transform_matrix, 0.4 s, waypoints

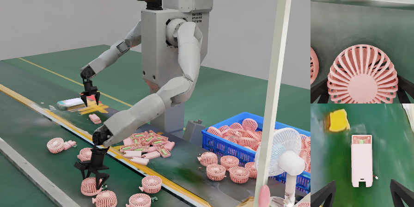R 401 -295 106, 3 45 -89, 100 -4 1, 73. L 730 487 41, 31 6 -95, 26 -96 2, 85. Base. Head 21 62. Camera 1190 1745 895, -50 -80 -34, -85 53 0
right matrix: 0.030 0.999 0.032 0.401 0.890 -0.041 0.453 -0.295 0.454 0.015 -0.891 0.106; gripper: 0.073
left matrix: 0.912 0.265 0.314 0.730 0.258 -0.964 0.064 0.487 0.320 0.022 -0.947 0.041; gripper: 0.085
base: 0.000 0.000 0.000
head: 0.361 1.084

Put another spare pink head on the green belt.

right matrix: 0.030 0.999 0.032 0.401 0.890 -0.042 0.453 -0.296 0.454 0.015 -0.891 0.106
left matrix: 0.910 0.268 0.315 0.730 0.255 -0.963 0.083 0.494 0.326 0.005 -0.946 0.029; gripper: 0.044
